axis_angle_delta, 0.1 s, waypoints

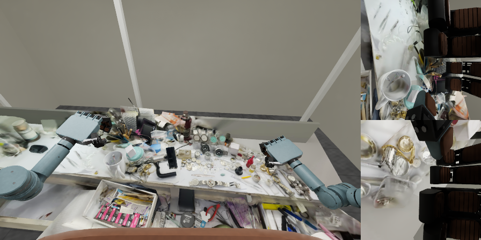R 541 -441 68, 19 -19 -96, -97 12 -21, 0, tips -71 -89 88, -68 -96 101, -41 -92 86, -14 -82 62, 5 -92 53. L 508 330 251, 25 3 -97, 96 11 25, 36, tips -73 78 104, -75 121 111, -53 135 111, -12 83 62, 8 92 53. Base. Camera 57 0 698, 78 1 -63, 1 -100 -1

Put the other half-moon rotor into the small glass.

right position: 1.7 0.0 -0.6; rotation: -0.04 0.88 0.47 1.7; thumb: 0.0 0.0 0.0; index: 0.0 -0.1 0.0; middle: 0.0 0.0 0.0; ring: 0.0 0.0 0.0
left position: 0.0 0.0 0.0; rotation: 0.26 0.43 -0.86 0.4; gripper: 3.6; thumb: 0.1 0.1 -0.1; index: 0.0 0.0 0.0; middle: 0.0 -0.1 0.0; ring: 0.0 0.0 -0.1
base: 0.0 0.0 0.1
